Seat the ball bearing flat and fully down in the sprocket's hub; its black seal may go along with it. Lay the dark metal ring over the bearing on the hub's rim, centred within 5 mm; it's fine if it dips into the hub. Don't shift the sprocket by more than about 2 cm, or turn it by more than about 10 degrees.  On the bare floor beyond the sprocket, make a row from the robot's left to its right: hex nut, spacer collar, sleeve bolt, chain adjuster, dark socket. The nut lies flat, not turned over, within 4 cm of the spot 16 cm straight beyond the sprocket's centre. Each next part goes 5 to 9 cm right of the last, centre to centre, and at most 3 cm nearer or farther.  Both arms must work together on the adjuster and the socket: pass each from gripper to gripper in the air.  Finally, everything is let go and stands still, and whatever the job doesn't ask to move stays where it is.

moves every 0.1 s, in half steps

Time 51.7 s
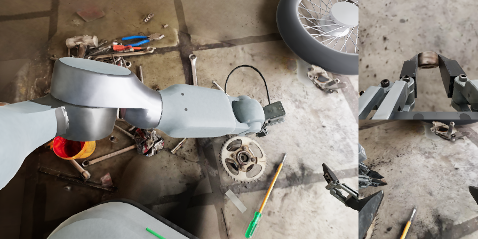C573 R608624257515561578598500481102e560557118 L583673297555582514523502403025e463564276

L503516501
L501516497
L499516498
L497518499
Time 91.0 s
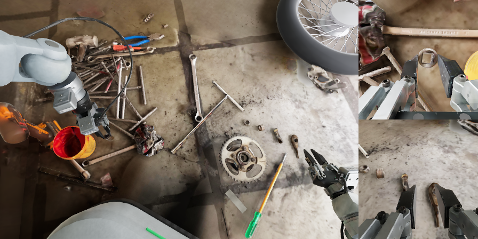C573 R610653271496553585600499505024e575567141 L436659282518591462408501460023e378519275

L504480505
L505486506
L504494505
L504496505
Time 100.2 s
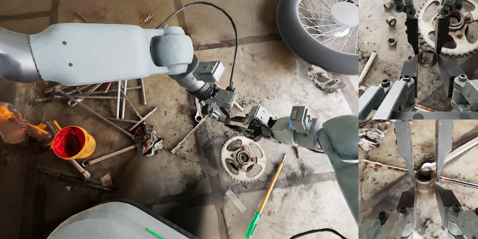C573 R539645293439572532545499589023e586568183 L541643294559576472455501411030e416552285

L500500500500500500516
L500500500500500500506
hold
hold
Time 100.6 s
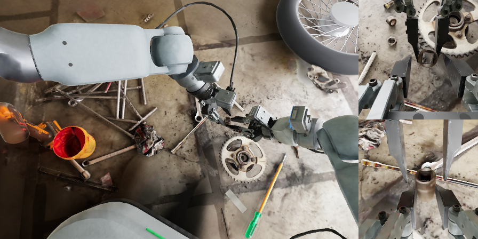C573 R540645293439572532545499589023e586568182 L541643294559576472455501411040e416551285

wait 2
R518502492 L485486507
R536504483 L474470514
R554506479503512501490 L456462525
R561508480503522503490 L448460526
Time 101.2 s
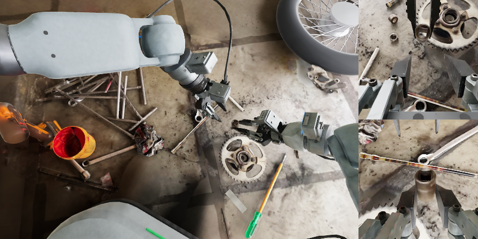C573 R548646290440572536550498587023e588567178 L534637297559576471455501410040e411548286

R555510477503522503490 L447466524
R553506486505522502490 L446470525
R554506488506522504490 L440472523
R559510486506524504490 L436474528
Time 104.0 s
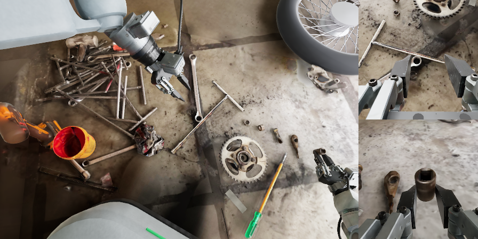C573 R628666271509551586600498491023e575572156 L506625308559576472455501411040e391534282

R509524500503506501490
R506530499
R504524500500504500490
R501518502
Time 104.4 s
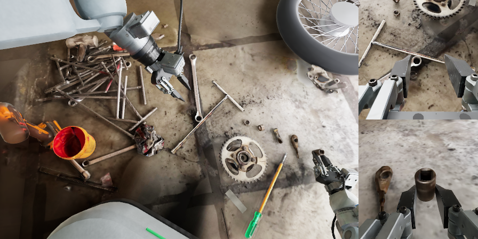C573 R630670271511550586599498488023e575574161 L506625309559576472455501411040e391534282

R498516501
R501514502
R497514503
R496516502
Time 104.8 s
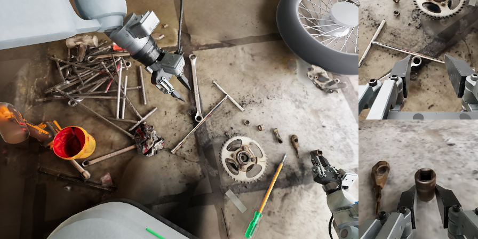C573 R630673271512550586599498488023e575574164 L506625309559576472455501411040e391534282

R496512502
R497506503501502502518
R495504503499500503518
R494504501499500503516
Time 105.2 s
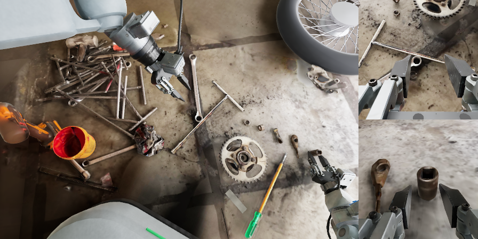C573 R630674271511550586599499488037e575574165 L506625309559576472455501411040e391534282

R498502501500500500505
hold
hold
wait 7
R498486492
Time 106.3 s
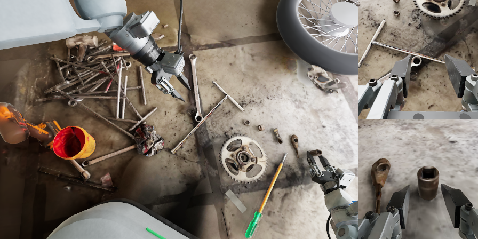C573 R629674271511550586599499488040e575574164 L506625308559576472455501411040e391534282

R499472483
R507450468
R513434461
R525424453
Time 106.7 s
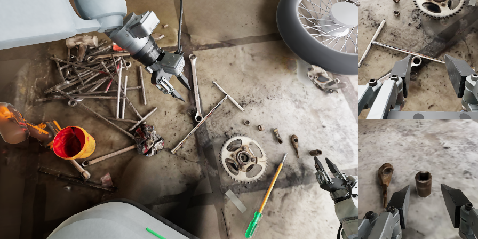C573 R630667265511551585599499487040e574572153 L506625308559576472455501411040e391534282

R532422450
R538428454
R534438460
R526454470
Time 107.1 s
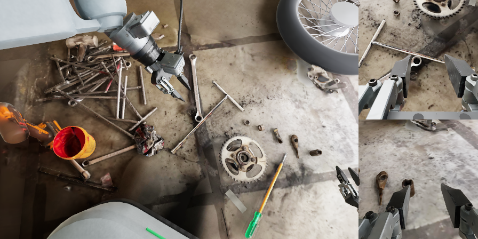C573 R637654256511550586599499487040e577566141 L506625308559576472455501411040e391534282

R521466475
R510482489
R505492496
R500496500
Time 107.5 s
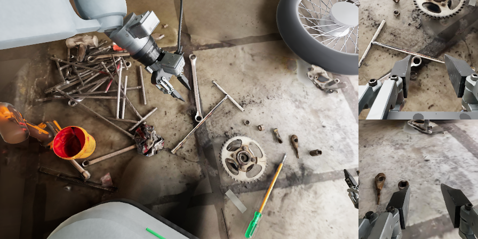C573 R639650253511550586599499488040e578564138 L506625308559576472455501411040e391534282

hold
hold
hold
hold
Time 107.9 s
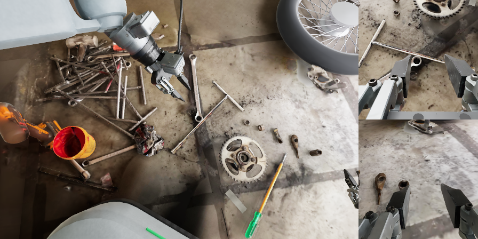C573 R639650253511550586599499488040e578564138 L506625308559576472455501411040e391534282

hold
hold
hold
hold
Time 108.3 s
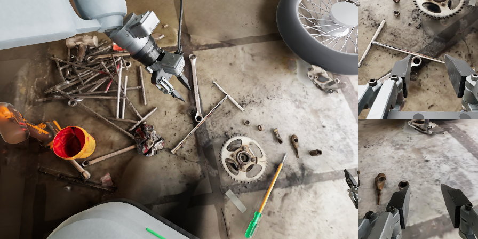C573 R639650253511550586599499488040e578563137 L506625308559576472455501411040e391534282

hold
hold
hold
hold
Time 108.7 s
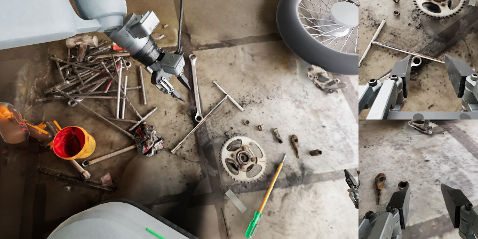C573 R639650253511550586599499488040e578563137 L506625308559576472455501411040e391534282

done
